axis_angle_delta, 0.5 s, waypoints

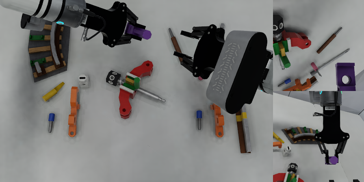R 387 -76 291, 58 54 -62, 81 -30 50, 32. L 460 11 219, 9 -78 -62, 81 -31 50, 18. Camera 110 14 790, 35 0 -93, 0 -100 0

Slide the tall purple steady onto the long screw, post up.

right position: 4.3 5.8 -4.0; rotation: 0.68 0.00 0.73 0.8; gripper: 3.1
left position: -0.1 -0.3 0.0; rotation: -0.73 0.68 0.09 0.4; gripper: 0.0
